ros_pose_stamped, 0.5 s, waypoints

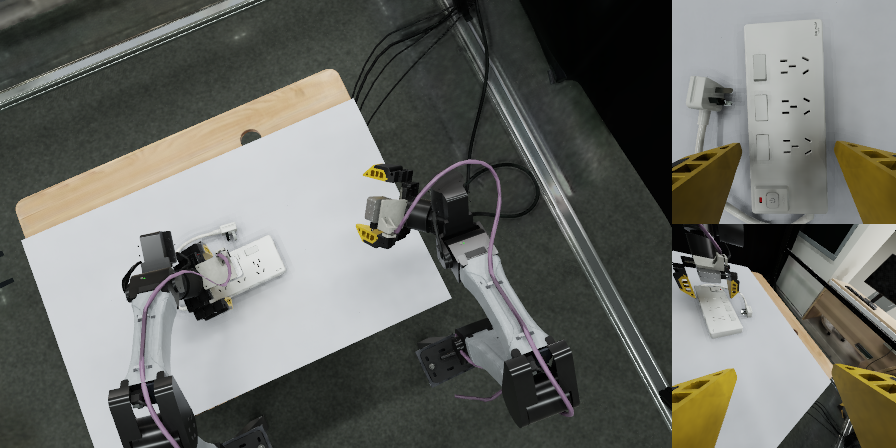R 339 -192 197, 65 66 -39, 76 -49 43, 94. L 349 139 46, 1 -42 -91, -100 1 -2, 93. Camera 125 -34 1295, 18 -8 -98, -42 -91 0
right_pose: {position: {x: 0.3389, y: -0.1920, z: 0.1971}, orientation: {x: -0.668, y: -0.497, z: -0.547, w: 0.085}}
right_gripper: {position: 0.0939}
left_pose: {position: {x: 0.3490, y: 0.1394, z: 0.0458}, orientation: {x: 0.688, y: -0.694, z: 0.157, w: 0.145}}
left_gripper: {position: 0.0934}

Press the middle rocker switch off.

right_pose: {position: {x: 0.3388, y: -0.1919, z: 0.1970}, orientation: {x: -0.669, y: -0.497, z: -0.547, w: 0.084}}
right_gripper: {position: 0.0944}
left_pose: {position: {x: 0.3754, y: 0.0875, z: 0.0758}, orientation: {x: 0.687, y: -0.695, z: 0.149, w: 0.152}}
left_gripper: {position: 0.0944}
